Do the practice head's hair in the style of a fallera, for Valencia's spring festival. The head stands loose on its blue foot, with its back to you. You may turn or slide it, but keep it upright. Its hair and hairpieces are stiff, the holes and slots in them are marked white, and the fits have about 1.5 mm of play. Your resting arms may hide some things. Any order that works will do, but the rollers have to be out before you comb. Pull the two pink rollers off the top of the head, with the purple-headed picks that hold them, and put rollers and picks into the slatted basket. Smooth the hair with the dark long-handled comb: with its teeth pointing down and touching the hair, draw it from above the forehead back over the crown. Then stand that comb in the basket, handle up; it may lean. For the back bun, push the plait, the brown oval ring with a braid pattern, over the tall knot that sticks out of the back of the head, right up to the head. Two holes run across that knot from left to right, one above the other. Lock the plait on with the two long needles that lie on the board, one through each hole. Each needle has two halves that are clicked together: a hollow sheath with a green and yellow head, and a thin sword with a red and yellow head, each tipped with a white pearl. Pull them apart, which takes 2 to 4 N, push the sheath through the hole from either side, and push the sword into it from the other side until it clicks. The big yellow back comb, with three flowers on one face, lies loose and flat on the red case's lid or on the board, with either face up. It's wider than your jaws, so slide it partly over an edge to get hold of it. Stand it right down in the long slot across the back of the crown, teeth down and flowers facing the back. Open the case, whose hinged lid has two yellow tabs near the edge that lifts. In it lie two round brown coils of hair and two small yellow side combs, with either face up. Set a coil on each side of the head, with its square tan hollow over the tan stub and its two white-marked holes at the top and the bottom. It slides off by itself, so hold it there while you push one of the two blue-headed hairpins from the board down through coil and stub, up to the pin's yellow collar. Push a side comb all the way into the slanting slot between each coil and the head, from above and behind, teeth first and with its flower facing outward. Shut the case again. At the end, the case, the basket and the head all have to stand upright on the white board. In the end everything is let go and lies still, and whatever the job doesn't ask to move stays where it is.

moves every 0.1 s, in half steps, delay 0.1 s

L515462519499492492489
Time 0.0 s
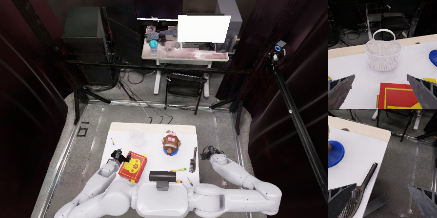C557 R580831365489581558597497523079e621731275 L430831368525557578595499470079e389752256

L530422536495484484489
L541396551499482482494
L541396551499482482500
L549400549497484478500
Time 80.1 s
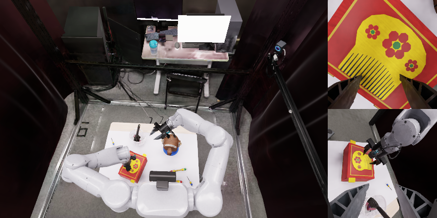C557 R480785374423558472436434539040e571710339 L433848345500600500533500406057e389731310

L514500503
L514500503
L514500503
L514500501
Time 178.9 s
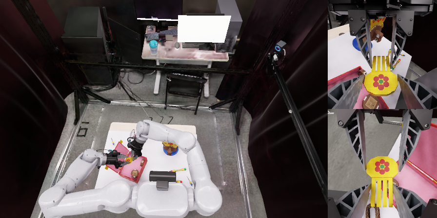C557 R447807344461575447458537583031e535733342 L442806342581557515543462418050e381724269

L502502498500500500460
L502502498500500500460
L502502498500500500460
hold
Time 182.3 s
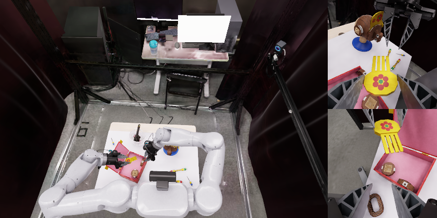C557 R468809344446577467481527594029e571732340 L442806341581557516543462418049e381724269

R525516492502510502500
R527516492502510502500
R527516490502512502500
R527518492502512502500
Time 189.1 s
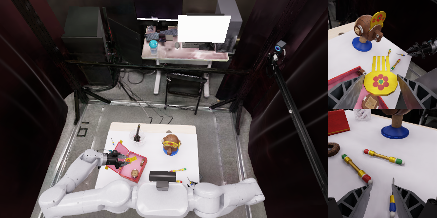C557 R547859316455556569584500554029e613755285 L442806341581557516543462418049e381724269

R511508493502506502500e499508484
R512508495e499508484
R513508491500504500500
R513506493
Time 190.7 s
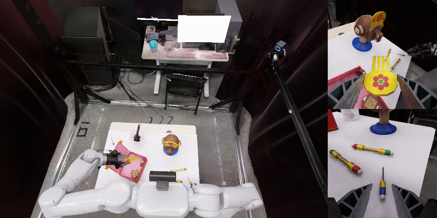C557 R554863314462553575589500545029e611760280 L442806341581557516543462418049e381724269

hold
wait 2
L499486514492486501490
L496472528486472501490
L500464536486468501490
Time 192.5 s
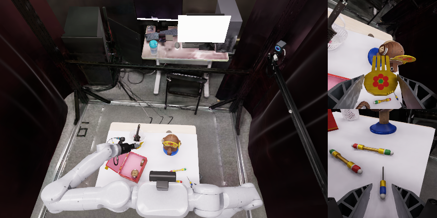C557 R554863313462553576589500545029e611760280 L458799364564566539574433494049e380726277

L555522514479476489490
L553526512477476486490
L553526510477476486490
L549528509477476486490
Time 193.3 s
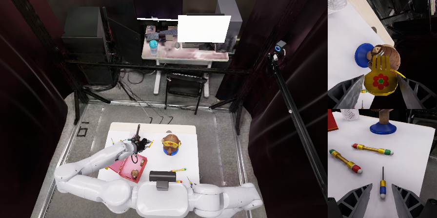C557 R554863313462553576589500545029e611760280 L478809371561567542552426543049e384731299

L550528507477476486490
L549528509477476486490
L549526509479476485490
L546524509481476485490e521570509
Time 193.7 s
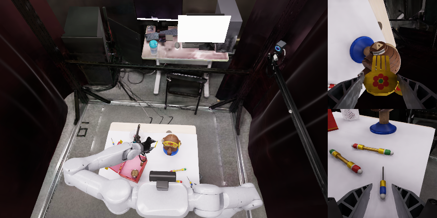C557 R554863313462553576589500545029e611760280 L488814373560568542534430563049e389738306

L540522505481480489490e521584489
L532520502485484489490
L522518505491490491490
L511520509494494496490
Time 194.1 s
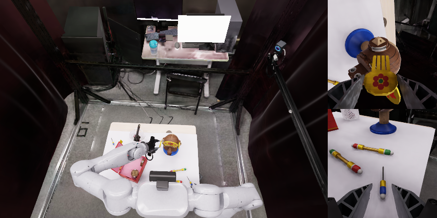C557 R554863313462553576589500545029e611760280 L495818375560568543520436574049e393750307

L505518508
L506512506e511534489
L506510506498498500490e511538485
L508510505496496498490
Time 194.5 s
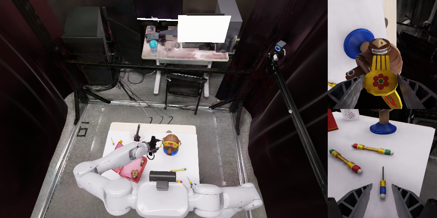C557 R554863313462553576589500545029e611760280 L496821377559568543518437575049e395755307

L506510504
L504510506498498498490
L502508504e511530483
Le507526482
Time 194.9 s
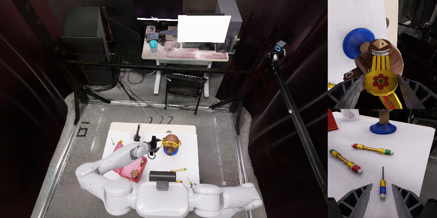C557 R554863313462553576589500545029e611760280 L497823379559568543516438577049e396759306

L502502498
hold
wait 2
L502504500
L502506502
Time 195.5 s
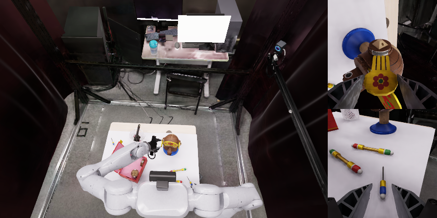C557 R554863313462553576589500545029e611760280 L497823379559568543515438577049e398762304

L500508504
L500508504e513526485
L502510506e515532483
L504510506
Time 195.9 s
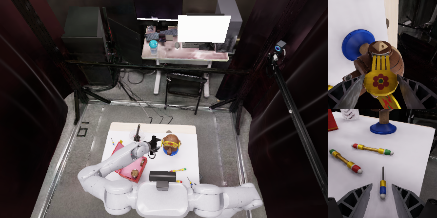C557 R554863313462553576589500545029e611760280 L497824380559568543516438577049e399764303

L502510506
L502510506
L502510506e515524489
L502510506e517528485
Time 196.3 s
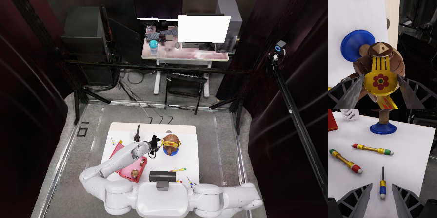C557 R554863313462553576589500545029e611760280 L498826381559568543516438577049e401767302

L502506504
L502506504
L502508506
L501510508
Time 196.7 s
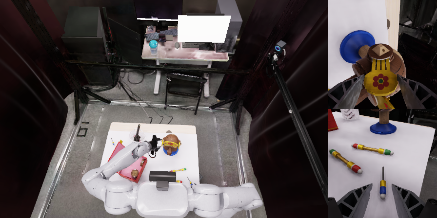C557 R554863313462553576589500545029e611760280 L498828382560568543515438577049e403771301

L500506506e513518491
L502504504e515520489
L502508506
L501510508
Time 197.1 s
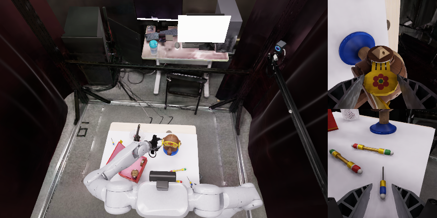C557 R554863313462553576589500545029e611760280 L498829383560568543515438577049e405773300

L500506504
L502504506
L502506506
L502506506e512514497
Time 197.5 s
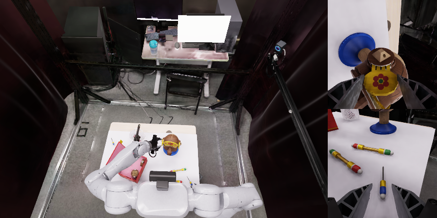C557 R554863313462553576589500545029e611760280 L498831384560568543515438577049e406774300

L502504506e512514495
L502504502
hold
hold
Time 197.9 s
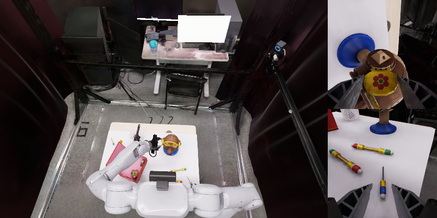C557 R554863313462553576589500545029e611760280 L499832385560568543515438577049e408776299

hold
hold
L500498500500500502514
L500498500500500502509
L500498500500502500506
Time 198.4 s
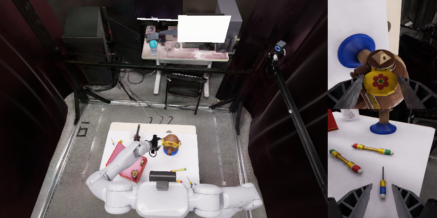C557 R554863313462553576589500545029e611760280 L498832385559568543515438577054e408776299

hold
hold
hold
L487484491
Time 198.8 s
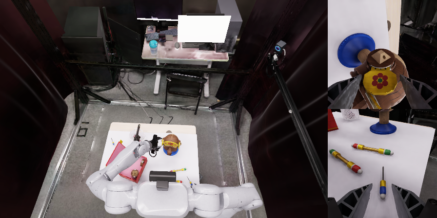C557 R554863313462553576589500545029e611760280 L499832385560568543516438577058e407775299

L473470480
L465458478500498500509
L463454478500500500509
L468432504494502502505e484486493
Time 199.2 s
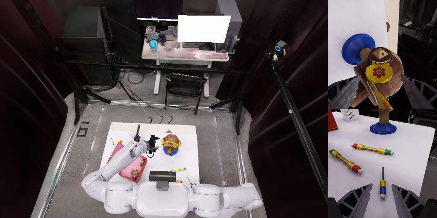C557 R554863313462553576589500545029e611760280 L494825382560568543515438577063e402772297

L472412530490502501500e503496518
L469408540486504499500
L460422529480506503500
L454474505480506505500e509502515
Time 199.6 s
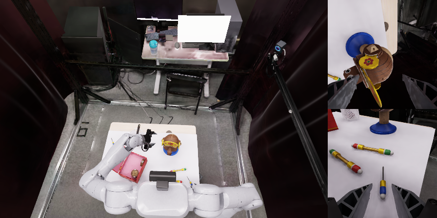C557 R554863313462553576589500545029e611760280 L487811384560573532520448583066e401769299

L455518479482506503500e511520487
L463546459478504501500
L465548458480504503500
L463550457482504503500e504516476
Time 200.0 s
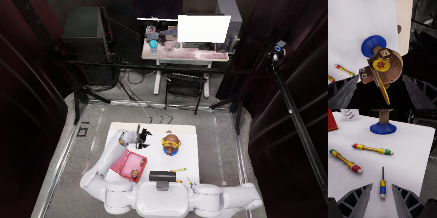C557 R554863313462553576589500545029e611760280 L479813380560578518525461589066e402770299

L463552455480504503500e510522475
L480534473488502501500
L480532475488502501500
L472542464484504503500
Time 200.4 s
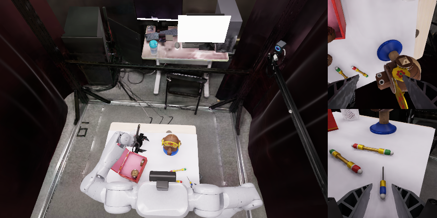C557 R554863313462553576589500545029e611760280 L473821372559581507528471592066e402772296

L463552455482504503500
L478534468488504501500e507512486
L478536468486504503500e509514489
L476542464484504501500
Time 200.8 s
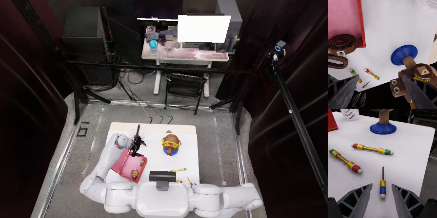C557 R554863313462553576589500545029e611760280 L467829365557582497532481593066e402773294

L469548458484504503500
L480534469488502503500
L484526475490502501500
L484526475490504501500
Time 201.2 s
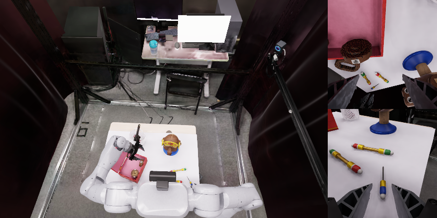C557 R554863313462553576589500545029e611760280 L462836359556582488534490594066e402773292

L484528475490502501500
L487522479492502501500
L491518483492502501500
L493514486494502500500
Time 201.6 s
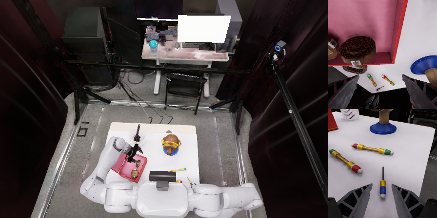C557 R554863313462553576589500545029e611760280 L459841355555582483536496593066e402774292

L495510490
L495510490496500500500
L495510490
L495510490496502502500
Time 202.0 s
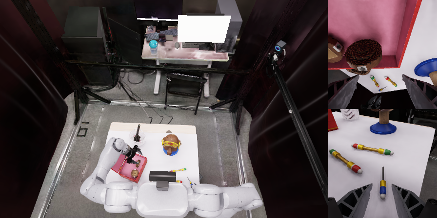C557 R554863313462553576589500545029e611760280 L458843354555581480536498593066e402774292

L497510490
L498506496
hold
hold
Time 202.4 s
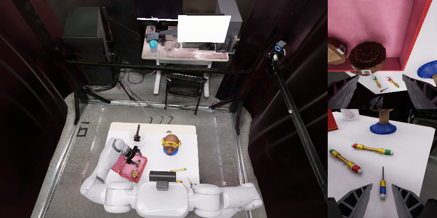C557 R554863313462553576589500545029e611760280 L457844352555581479537500593066e402774292

hold
L492500493502498506500
L485500491503496510500
L481500489503496510500
L488500493502496506500
L490498493502498506500
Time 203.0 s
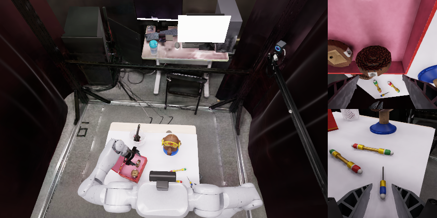C557 R554863313462553576589500545029e611760280 L455844351550584481535500594066e400772289

L490498495504498506500
L488498495503496508500
L488500493503496508500
L488498493504498506500
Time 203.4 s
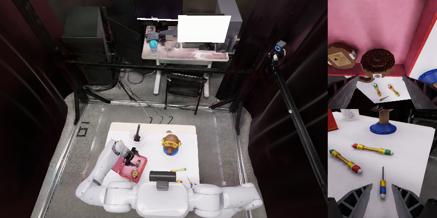C557 R554863313462553576589500545029e611760280 L453844350547587484532500595066e398771288

L490498493
L496500498
hold
hold
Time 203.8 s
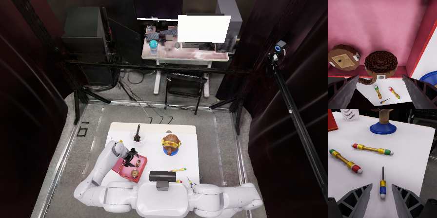C557 R554863313462553576589500545029e611760280 L451844349545588485532500595066e397770286

hold
R500508502502500502500 L500506500
R498516506 L500510500
R496522506 L500512498
R494518506502498502500 L500512498500498502500
R496516504 L500512498
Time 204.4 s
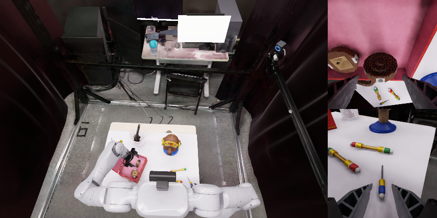C557 R554866315461552576589501545029e609763281 L451846349544588486531499595066e398770286

R496516504 L502510498
R496510502e495510484 L500508498
R496510502e497508482 L500508498
R504512496 L500508500
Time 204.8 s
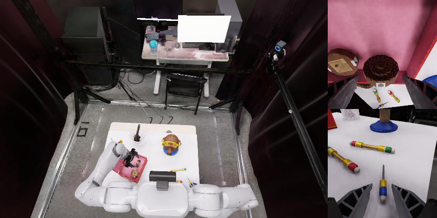C557 R553868316460551576589501546029e608765280 L451847349544589486531500595066e398771286

R502514496 L500510498
R498510500 L500508500
R498510502 L500508500
R498510500 L502508500
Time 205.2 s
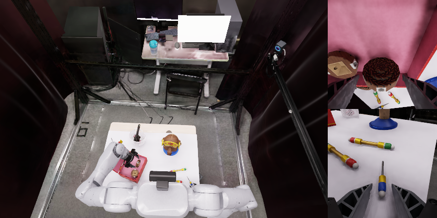C557 R553871316461551576589501546029e607766279 L451849349544589486531500595066e398771286

R498510500e495508484 L502508500
R498506500e497506482 L500504500
R502504496500500500472 L500506500
R502502496500500498472 L500508502
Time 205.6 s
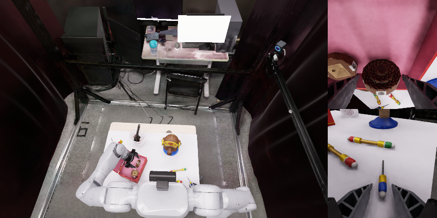C557 R553872316460551576589501545022e606767277 L451850349544589486531500595066e399772286

R500500498500500500486 L500510500
R500500498500500500490 L500508500
R500500498500500500490 L500508500
R500502500500500500490 L502510500
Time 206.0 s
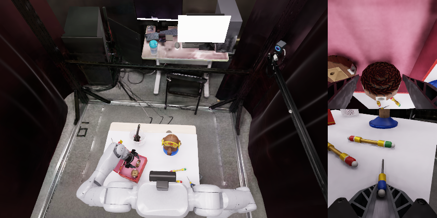C557 R553872316461551577589500546011e606767277 L451852349544589486531500595066e399772286

Re501500484 L502506500
Re501500482 L500502500498500500460
R504500494 L500500502498500500460
R502500494 L500500500500500500460
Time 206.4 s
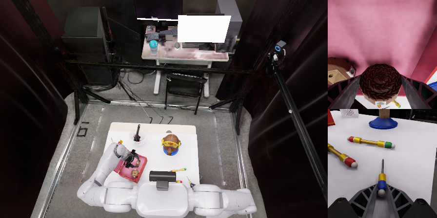C557 R552872316461550577589501545011e606768275 L451853349544589486531500595057e400773287

L502500500500502500460
L500500498500502500460
hold
hold
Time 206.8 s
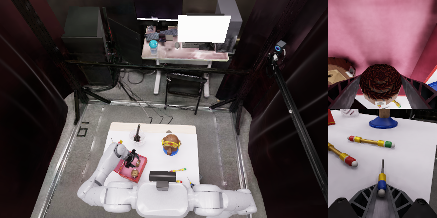C557 R553872316461551577589500545011e607767275 L451853349544589485531500595057e400772287

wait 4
R500470502 L504474498
R498440502 L508448497
R499418520505492492490 L516434507
R496412534507486486490 L521436511
R500434536507490488490 L525458520502498500490
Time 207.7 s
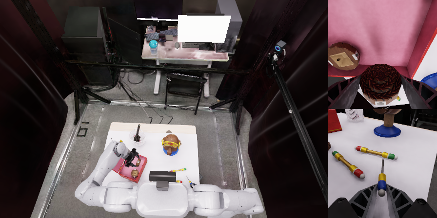C557 R550861317458552575586497550011e612759275 L454844349544589485531501595057e398771287

R502460528505492492490 L524480524
R499472522504492494490 L525492522500498498490
R497474522504494494490 L525492520500496498490
R495474520505494492490 L523494520
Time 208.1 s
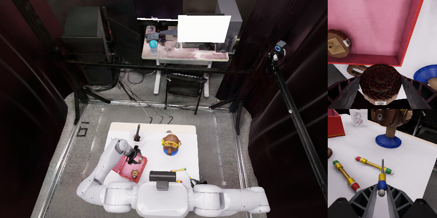C557 R550852322457552574583490555011e616750275 L458839353544589486530500595057e400772290

R495474520505492492490 L525494520
R497474522504492494490 L525494522500498500490
R497482516502496496490 L515494515
R497482514502496496490 L515494513e501496516
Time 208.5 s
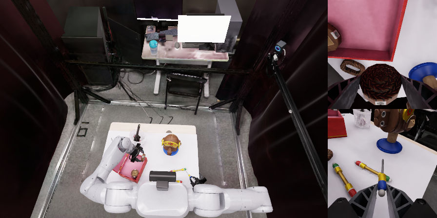C557 R549848325456553573579485559011e617747275 L463838356544589487528500596057e402773293

R495480516502494494490 L519496517500496500490e505496520
R497476520504492494490 L521494521
R495474522504492494490 L523494522
R497474522505492492490 L525494522500498498490
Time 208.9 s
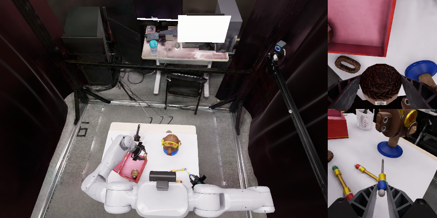C557 R548844327454553571576481563011e618743275 L466838359545589488527500596057e404773296

R495472522504492494490 L525494522
R495474520504492494490 L523494520500498500490
R497484514502496496490 L515494513
R497484514502496496490 L515496515500498500490
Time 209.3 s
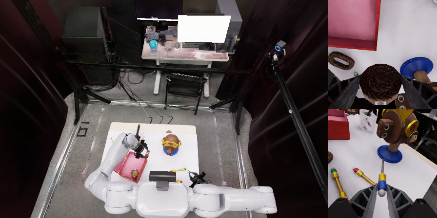C557 R547840330453554570571476566011e619740275 L471837363545588488526500597057e407775300

R495480516502494494490 L519496519e509496523
R495474520505492492490 L523494522498498500490e510496525
R495472520504492494490 L523494522500496500490
R495472522504492494490 L525494522
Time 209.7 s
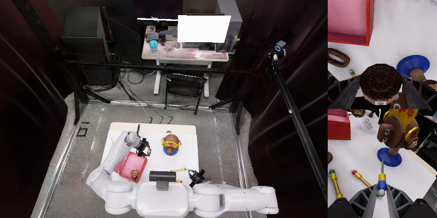C557 R545836333452555568567472569011e620737274 L474836366545588488524500597057e409775304

R495474522505492492490 L525496522
R495474520505492492490 L522494524500498498490
R497482514 L513496513
R497482514502496496490 L513498515
